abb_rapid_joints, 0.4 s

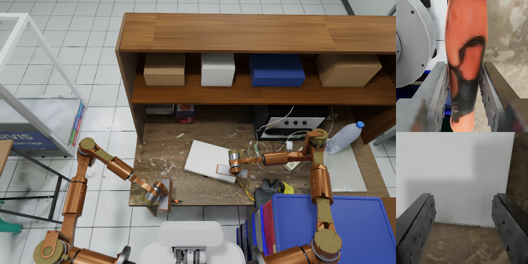R joints -3 62 6 -107 54 88 105, 427 -208 94, 29 -5 -95, -19 -98 0, 33. L joints -11 72 16 -120 -68 66 149, 284 117 64, 0 -8 -100, 100 -2 1, 17. Camera -6 -6 1338, 48 -2 -88, -1 -100 2
T_ROB_R: MoveAbsJ [-2.9,61.7,6.1,-107.1,54.5,87.5,105.5], vmax, fine, tool0;
T_ROB_R: g_MoveTo 32.7;
T_ROB_L: MoveAbsJ [-10.9,71.5,16.5,-120.3,-67.9,66.4,148.8], vmax, fine, tool0;
T_ROB_L: g_MoveTo 17.0;

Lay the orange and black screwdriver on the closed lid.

T_ROB_R: g_MoveTo 31.7;
T_ROB_L: MoveAbsJ [-11.0,72.0,15.8,-117.4,-69.6,66.4,146.9], vmax, fine, tool0;
T_ROB_L: g_MoveTo 12.3;
